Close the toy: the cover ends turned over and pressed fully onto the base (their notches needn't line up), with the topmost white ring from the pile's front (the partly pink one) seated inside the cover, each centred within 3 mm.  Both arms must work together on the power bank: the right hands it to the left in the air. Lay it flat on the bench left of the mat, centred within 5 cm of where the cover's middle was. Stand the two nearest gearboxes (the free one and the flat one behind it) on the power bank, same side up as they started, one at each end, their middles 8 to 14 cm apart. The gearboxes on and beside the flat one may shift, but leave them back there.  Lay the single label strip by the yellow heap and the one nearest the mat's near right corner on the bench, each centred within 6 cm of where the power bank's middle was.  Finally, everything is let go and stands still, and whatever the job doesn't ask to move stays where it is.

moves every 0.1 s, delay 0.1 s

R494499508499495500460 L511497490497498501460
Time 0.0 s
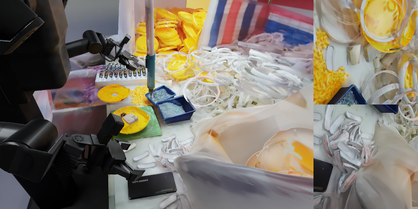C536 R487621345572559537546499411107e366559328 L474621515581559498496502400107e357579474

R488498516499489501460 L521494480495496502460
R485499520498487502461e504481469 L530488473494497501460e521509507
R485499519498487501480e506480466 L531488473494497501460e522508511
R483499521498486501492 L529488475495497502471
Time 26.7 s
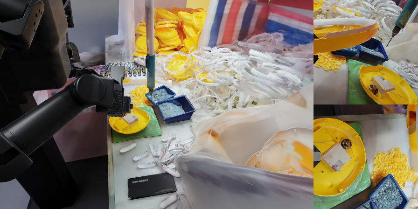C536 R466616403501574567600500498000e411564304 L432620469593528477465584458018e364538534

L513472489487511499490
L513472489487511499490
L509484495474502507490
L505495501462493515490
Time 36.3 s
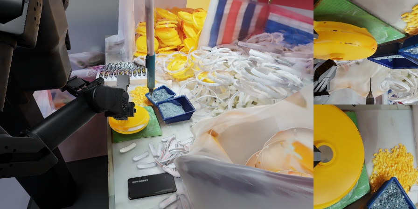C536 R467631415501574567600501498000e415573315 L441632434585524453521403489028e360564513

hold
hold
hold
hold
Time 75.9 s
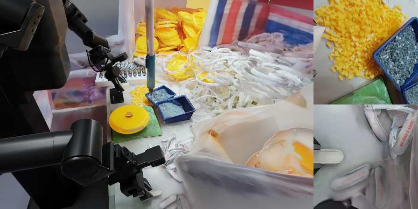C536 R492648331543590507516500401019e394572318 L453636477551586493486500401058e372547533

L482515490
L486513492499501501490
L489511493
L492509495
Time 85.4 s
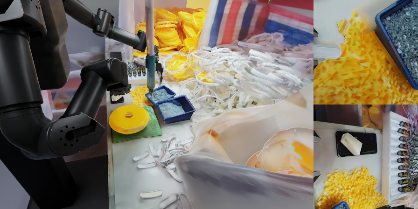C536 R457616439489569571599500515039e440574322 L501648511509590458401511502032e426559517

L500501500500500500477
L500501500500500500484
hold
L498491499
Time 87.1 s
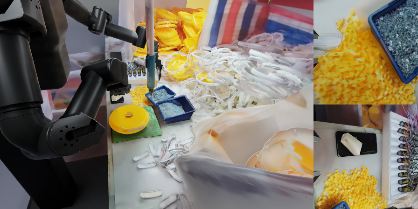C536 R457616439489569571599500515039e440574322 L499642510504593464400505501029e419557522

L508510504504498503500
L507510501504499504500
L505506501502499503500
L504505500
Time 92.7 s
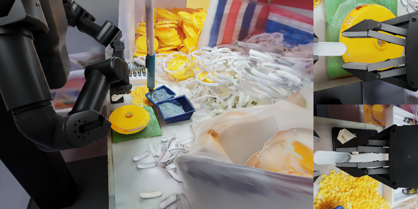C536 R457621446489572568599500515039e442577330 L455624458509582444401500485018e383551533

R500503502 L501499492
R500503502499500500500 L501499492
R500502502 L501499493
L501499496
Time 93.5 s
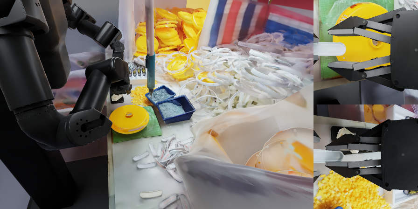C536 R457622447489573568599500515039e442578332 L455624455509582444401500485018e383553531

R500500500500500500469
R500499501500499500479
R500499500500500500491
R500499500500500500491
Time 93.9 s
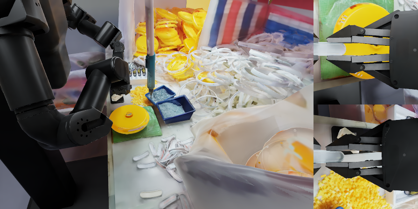C536 R457622447489573567599500515019e442578332 L456624455509582444401500485018e383553531

R500500500500500500491
hold
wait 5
L500500500500500500514
L500500500500500500512
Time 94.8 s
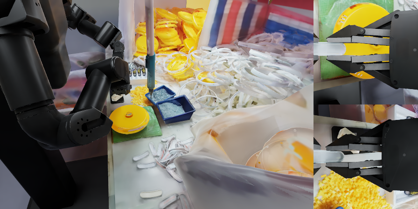C536 R457622447489573567599500515019e442578332 L456624455509582444401500485019e383553531

L500500500500500500509
hold
hold
hold
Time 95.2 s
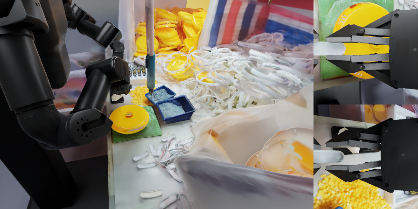C536 R457622447489573567599500516019e442578332 L455624455509582444401500485029e383553531

hold
L501489509499497500540
L503479517499495499540
R503499485500503500490 L508486520500492497529
R506498471500506500490 L509497515499489497510
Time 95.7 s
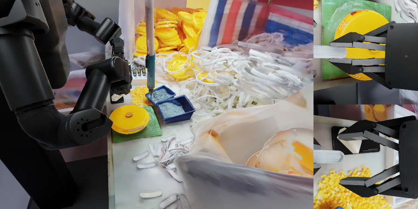C536 R457622447490573567599500515019e442577331 L457619458513581443402501480063e382549533

R507499462500508500490 L508503511498488497500
R503499476500505500490 L504503508499493498500
R503500475500505501490 L504503509499493499500
R505498470501507500490 L509502511499490498500
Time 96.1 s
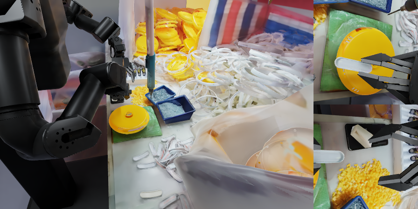C536 R459621436496573568600500507019e436574320 L460619461524579443406505467068e378547534

R507500461500509500490 L511503513499488497500
R502500476500506501490 L505503508499493499500
R504501475499507500490 L505504508499493499500
R506500470500510500490 L509502510498489497500
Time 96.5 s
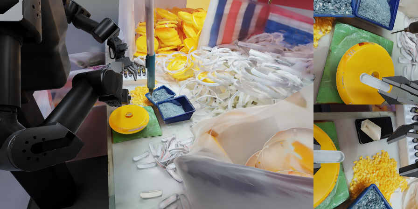C536 R462621424503573569600500496019e429569311 L464619465533577445411507455068e376547534

R506502463500512500490 L510503511498488497500
R505503462500514500490 L511504513498486497500
R505505461500516501490 L514504514497484496500
R501504473500511501490e472488488 L508503510498489498500e488510490
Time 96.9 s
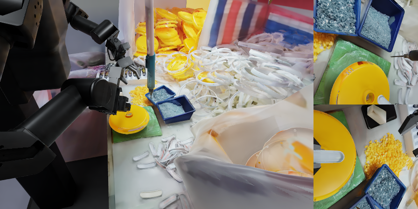C536 R465621411516572568598499478019e419563302 L469620469547573450421510440068e372548532

R501505474500512501490e470488492 L508504511498488498500e487512488
R504504471501516500490 L514503514497484496500
R505507463500518501490 L516504516496482495500
R504507463500518501490 L516504517497482495500
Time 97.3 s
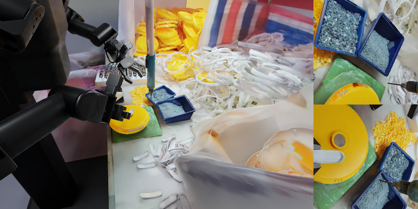C536 R468622400530571564591498459018e407557298 L475621474560568458435512425068e368553527

R506508462500519501490 L517505517497482496500
R506509462500519501490 L519506517496482496500
R503506476500512501490 L512504511498489497500
R504507477500511501490 L514504511498489497500
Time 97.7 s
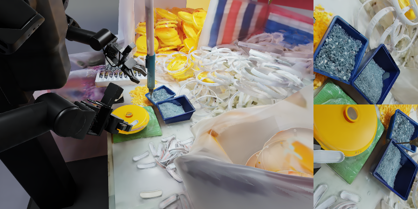C536 R471624386544571555579499438018e394551298 L481622480572563471455511411068e364560520

R510507471501514500490 L520505515498486496500
R507508474500512500490 L516505512498489497500
R507509474500511500490e480500510 L516505511498489496500
R511509471501514500490 L520506514498487496500
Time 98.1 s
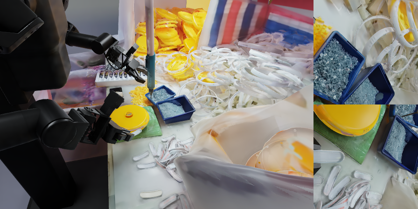C536 R474627376553570548567499426018e387550300 L488624485579558482470511405068e365566513

R510509472500512500490 L517507511497489497500
R510509473500512500490 L519505512498489496500e508518477
R513511470500514500490 L521507515498487496500e510520474
R512511472500512500490 L519506513497488497500
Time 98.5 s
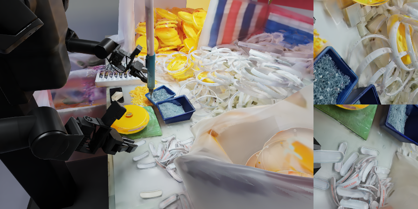C536 R478631365560570538553500415018e381551304 L495627489584554494487509401068e367573505

R513510472500512500490 L519505514498488497500
R516510469501514500490 L521506516498486496500
R514509472501513499490 L519506513498488496500
R514511473500512499490 L522507513497487496500
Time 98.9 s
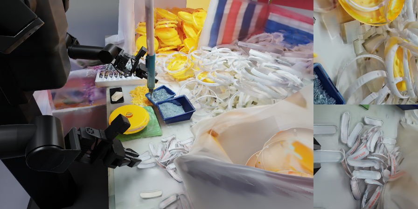C536 R483635354566570527537501407018e378554309 L503629495586550507505506400068e372579497

R513516472500512500490 L526508516497485496500
R512513478500509499490 L521506512498489497500
R508512486500506499490 L524508511499493497500
R506514489501505499490 L529513513499493498500
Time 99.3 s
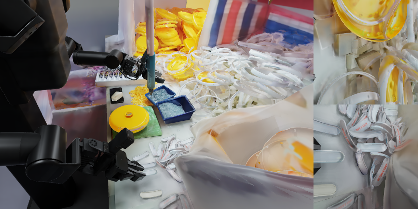C536 R487641344569570518524500403018e377558313 L511632500587546520521503402068e380583489

R505516489500505500490 L531514512499493498500
R503511493500503500490 L523507507499495498500e526501503
R503505498 L519507505e522498508
R501504500 L517508506
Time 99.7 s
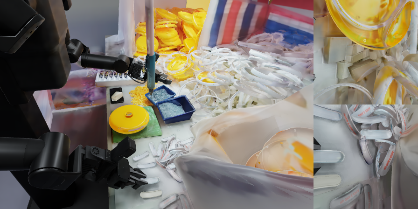C536 R488645341570570514519501402018e378561316 L521637503586544526529500404068e391585487

R501503501 L516507507501499500500
R501502500 L514506505
R501501500 L512505502500499500500
R501501500 L509504502e512497508
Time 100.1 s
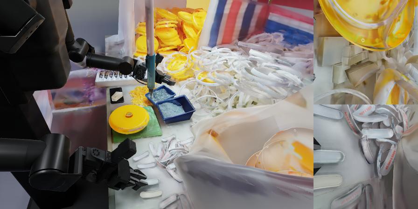C536 R488647341571569514519501402018e379562316 L526640506585544527530501405068e398585488

R501501501 L508503502e510496510
R501501501 L506502504501500500500
L506502504
R500501501 L505503503
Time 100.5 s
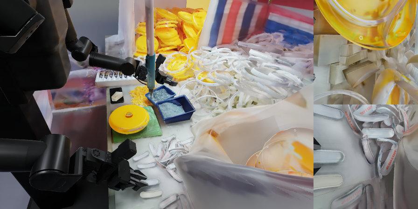C536 R488647341571569514519501402018e379562316 L529641506585544528531500405068e402584489

R500501501 L506503502
L504502501e506497506
Le503498507
L500500502
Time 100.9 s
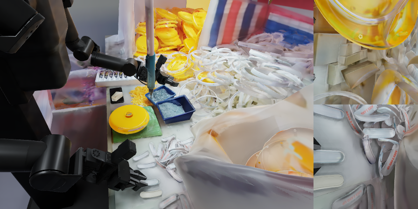C536 R488647341571569514519501402018e379562316 L531642506585544527531500405068e404583489

L499500503
L499500502
L499500502
hold
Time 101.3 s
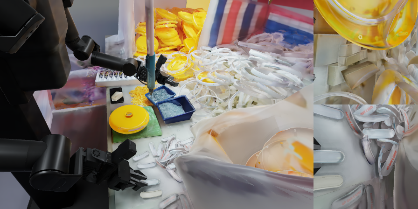C536 R488647341571569514519501402018e379562316 L531642506585544528531500405068e404583490

hold
hold
hold
R500500500500500500514 L510505503500498500500
R500500500500500500509 L520511506
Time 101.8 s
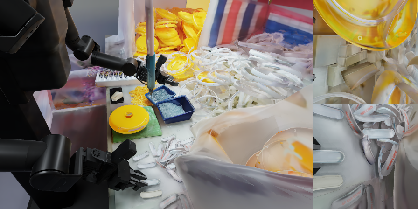C536 R488647341571569514519501402019e379562316 L531642507585544528531500405068e405583490

R494491498500500500506 L524510505500498499500
R488481497 L523507504
R483473497499498503533 L517506502
R482470498498496505533 L512503502e519492502
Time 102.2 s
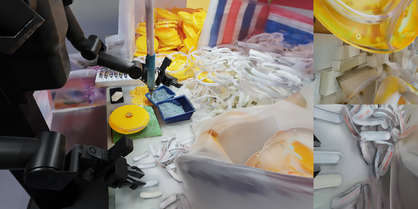C536 R486643341570570515520501402031e376558315 L538646509585543530534500406068e415581487

R486470498498496504523 L509502501e515493505
R491483498499498502507 L506501502
R493486498499498502500 L503500502
R492485499499497503500
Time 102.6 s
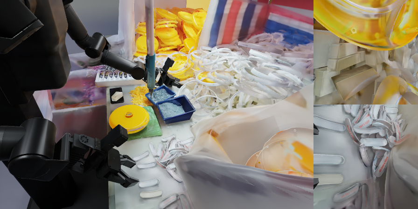C536 R481633340566573516523501403059e373551311 L541647510585543530533500406068e421579488

R493484500499497502500
R493488500499498502500
R494490500499498502500
R496491499 Le501498507
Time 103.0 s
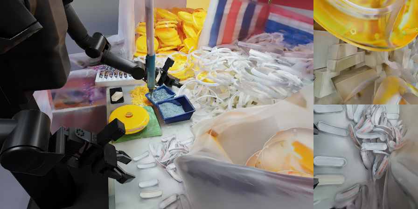C536 R478628341563575518527500404059e371547308 L541647510585543530533500406068e421579488

R497493499499499502500 Le501497508
R496494500
R498493500
R497494500500499501500
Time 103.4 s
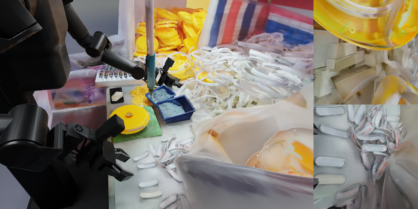C536 R477625340562576518528500404059e371545307 L542647510585543530533501406068e421578489

R497495500
R498497500
hold
hold
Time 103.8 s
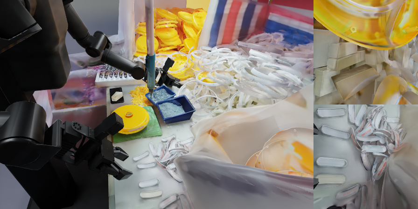C536 R477624340561577518528500404059e371543307 L542647510585543530533500406068e421578489

hold
hold
L500500500500500500474
L500501500500500500474
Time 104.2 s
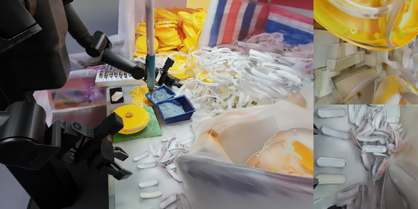C536 R476624340561577518528500404059e371543307 L542647510585543530533500406065e421578490

L500501500500500500481
L500501499500500500487
L500500499499500500487
L499501499499500501487
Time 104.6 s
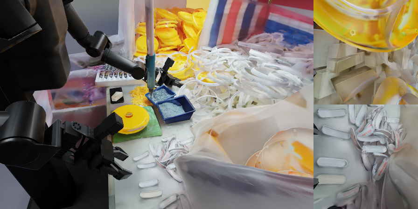C536 R476624340561577518528500404059e371543307 L542647510585543530534500406057e421578490

L495500497
L490499497
L487500496
L487500496
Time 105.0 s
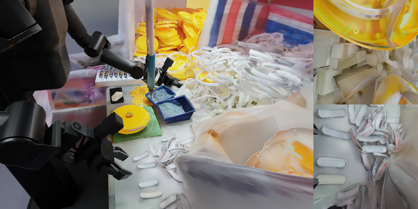C536 R476624340561577518528500404059e371543307 L540647509585544530534500406057e418579491

L484495495
L482492496
L484492497e480500514
L480490496e477499516
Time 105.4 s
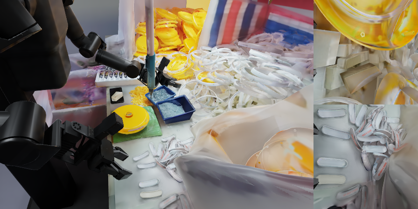C536 R476624340561577518528500404059e371543307 L534645507584544530534500406057e410580494

L477485494
L483491495
L492499498
hold
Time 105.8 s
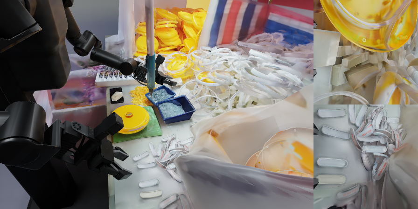C536 R476624340561577518528500404059e371543307 L527641506585544530533500406057e403580499

hold
hold
L486493498
L473487496
L464487495
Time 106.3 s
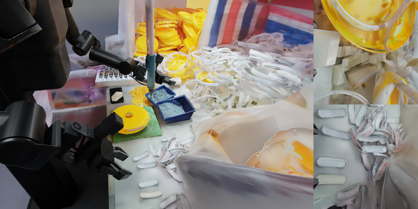C536 R476624340561577518528500404059e371543307 L524639505585544530534500406057e399580500

L473493496
L473493496
L469490496
L464488495
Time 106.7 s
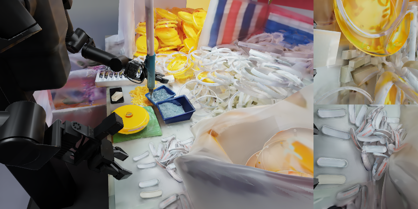C536 R476624340561577518528500404059e371543307 L513634504585544530534500406057e388578505

L473493496
L473496497500501500490e474494503
L468495498e470491503
L461496497500502500490
